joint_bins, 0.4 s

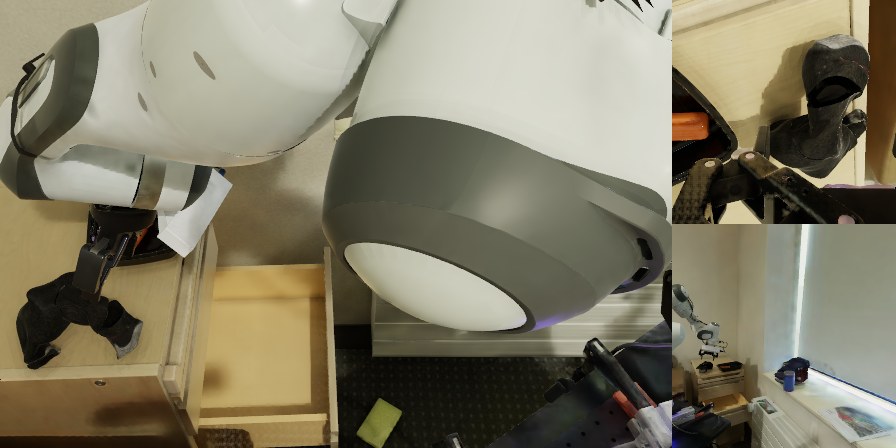R joints 56 43 -30 -101 66 141 -63, 594 381 117, 8 39 -92, -71 67 22, 88. Camera 48 376 741, 56 -35 -75, -53 -85 0

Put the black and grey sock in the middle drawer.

127 148 125 155 110 110 154 202
